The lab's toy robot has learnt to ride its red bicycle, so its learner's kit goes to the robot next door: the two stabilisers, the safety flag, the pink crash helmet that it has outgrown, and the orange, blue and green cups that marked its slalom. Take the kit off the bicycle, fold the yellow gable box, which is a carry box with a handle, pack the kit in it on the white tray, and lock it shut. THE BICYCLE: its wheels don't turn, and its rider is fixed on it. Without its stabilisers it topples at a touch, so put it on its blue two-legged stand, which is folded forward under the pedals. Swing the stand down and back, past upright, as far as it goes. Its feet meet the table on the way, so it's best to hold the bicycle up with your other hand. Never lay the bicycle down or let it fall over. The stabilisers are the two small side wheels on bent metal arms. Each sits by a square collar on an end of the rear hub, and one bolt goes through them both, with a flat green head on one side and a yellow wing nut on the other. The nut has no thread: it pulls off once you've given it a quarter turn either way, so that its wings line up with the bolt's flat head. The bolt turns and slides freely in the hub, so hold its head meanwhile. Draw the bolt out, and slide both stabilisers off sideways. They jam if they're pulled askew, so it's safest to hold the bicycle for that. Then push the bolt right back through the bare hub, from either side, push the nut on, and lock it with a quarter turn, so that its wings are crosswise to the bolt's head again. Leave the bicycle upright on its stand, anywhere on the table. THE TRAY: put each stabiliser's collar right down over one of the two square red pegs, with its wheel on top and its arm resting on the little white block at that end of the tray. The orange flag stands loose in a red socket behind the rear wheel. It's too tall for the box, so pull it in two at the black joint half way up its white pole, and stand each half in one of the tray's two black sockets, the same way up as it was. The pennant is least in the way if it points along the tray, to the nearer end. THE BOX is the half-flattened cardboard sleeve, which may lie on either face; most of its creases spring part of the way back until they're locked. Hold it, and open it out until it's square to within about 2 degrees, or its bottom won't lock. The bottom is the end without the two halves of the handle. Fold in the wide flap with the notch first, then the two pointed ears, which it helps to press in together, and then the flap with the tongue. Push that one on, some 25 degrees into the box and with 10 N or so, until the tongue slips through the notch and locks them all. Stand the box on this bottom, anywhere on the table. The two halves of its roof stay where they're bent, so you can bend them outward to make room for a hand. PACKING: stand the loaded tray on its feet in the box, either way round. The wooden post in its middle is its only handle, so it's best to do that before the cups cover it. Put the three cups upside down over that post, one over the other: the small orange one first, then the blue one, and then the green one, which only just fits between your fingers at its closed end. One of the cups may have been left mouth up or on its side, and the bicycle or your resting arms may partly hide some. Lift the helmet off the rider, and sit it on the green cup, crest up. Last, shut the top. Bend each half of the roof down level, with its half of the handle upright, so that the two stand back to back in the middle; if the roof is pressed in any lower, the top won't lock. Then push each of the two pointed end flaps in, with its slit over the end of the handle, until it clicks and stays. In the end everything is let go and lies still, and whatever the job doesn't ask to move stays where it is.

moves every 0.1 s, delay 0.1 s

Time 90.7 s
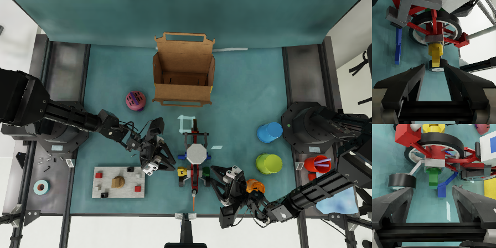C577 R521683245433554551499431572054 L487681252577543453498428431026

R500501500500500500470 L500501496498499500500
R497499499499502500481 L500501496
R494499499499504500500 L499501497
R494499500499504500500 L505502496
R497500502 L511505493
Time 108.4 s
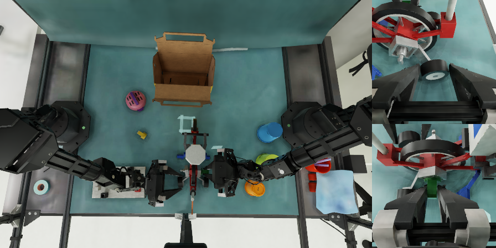C577 R515685246433575501502500600011 L493690238586551495495499400040

L474506504
L479506503
L481506502
L482505501
L483499501
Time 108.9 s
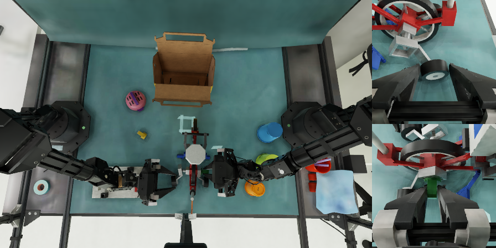C577 R515685246433575501502500600011 L487690239586550496496499400040

L484492501
L488492501
L492495500
L495498500
L495499500
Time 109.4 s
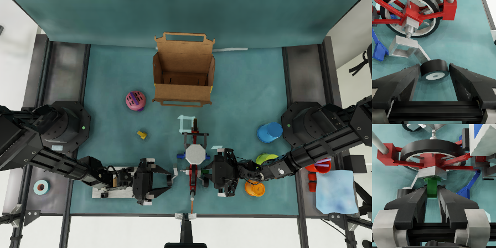C577 R515685246433575501502500600011 L483688239585552497497499400040

L496499500
L496499500
L497499499
L498499499
hold
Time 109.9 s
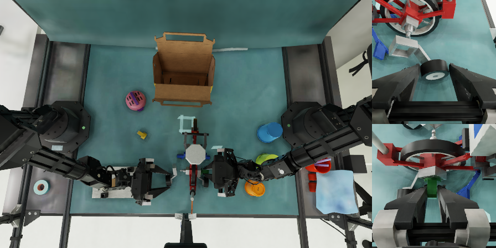C577 R515685246433575501502500600011 L482688239585552496496499400040

hold
hold
L495497502494502504490
L491494503488504509490
L488491504485503513490
L489491507485502514490
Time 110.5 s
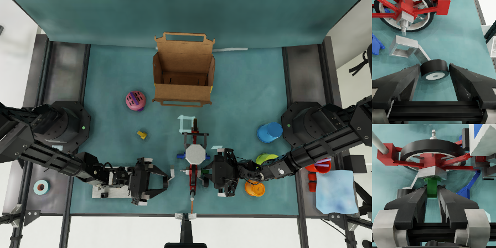C577 R515685246433575501502500600011 L479686238580559487492488401040

L487491505485502516490
L485491503486502517490
L484490502488501518490
L483489500489501519490
L482487499489500520490
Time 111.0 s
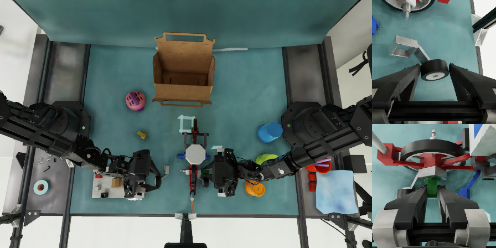C577 R515685246433575501502500600011 L471682239562573471495466406040

L483484497490500520490
L482480497492500519490
L480479498493500519490
L477478498494499520490
L475477498495497521490
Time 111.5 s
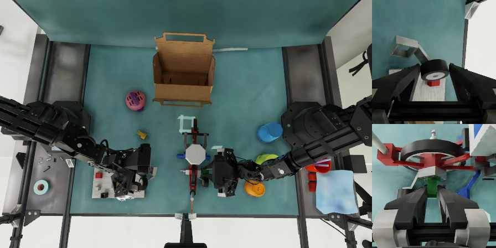C577 R515685246433575501502500600011 L460675238537584460508454411040

L473476498496496521490
L471475497497495520490
L471477497498495520490
L470478495498495521490
L470482493498495521490
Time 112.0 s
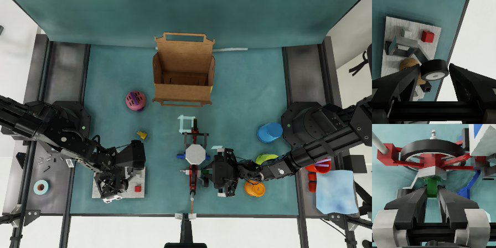C577 R515685246433575501502500600011 L445665237511590458529457415040

L469486491499496522490
L469493489499496521490
L468499489499496522490
L469507489499496521490
L469513492499497521490
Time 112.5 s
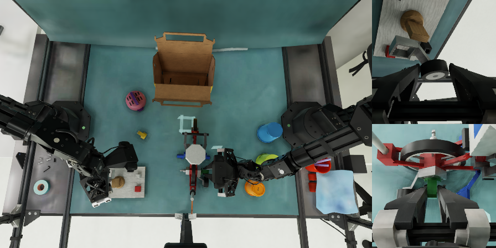C577 R515685246433575501502500600011 L432662235489590457544466417040

L476515494500497517490
L480515496501497515490
L483514496501497513490
L484514497501497512490
L486513497501498511490
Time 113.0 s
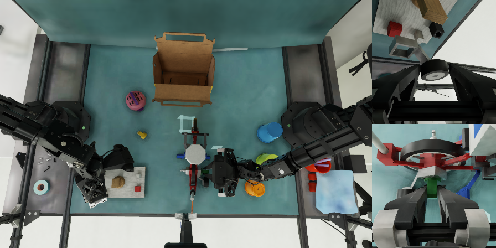C577 R515685246433575501502500600011 L422667233473586456553475419040

L490510498501498509490
L494510498501499506490
L496510499501499505490
L496512499501499505490
L497513499500499504490
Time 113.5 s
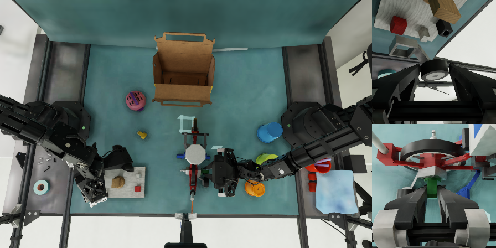C577 R515685246433575501502500600011 L420670233469584456555478419040

L497513499500499504490
L498510499501499504490
L498507499501499504490
L498505499501499504490
L498504499501499504490
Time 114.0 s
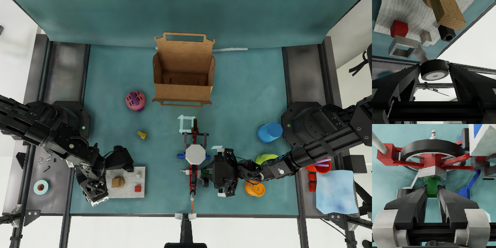C577 R515685246433575501502500600011 L420673233469584456555478419040

L498504499501499504490
L498504499500499504490
L499502499
hold
hold
hold
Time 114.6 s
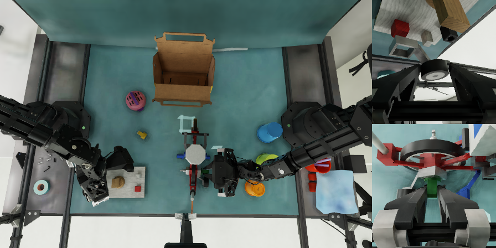C577 R515685246433575501502500600011 L419674232466583456556481420040

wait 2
L502502501501499499490
L501504502501498499490
L501507502
L500509502
L499509501
L499506501
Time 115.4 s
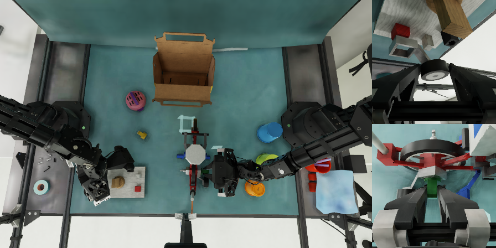C577 R515685246433575501502500600011 L420676233467584456558481421040

L499504501
L499502501
hold
hold
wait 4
L500503501
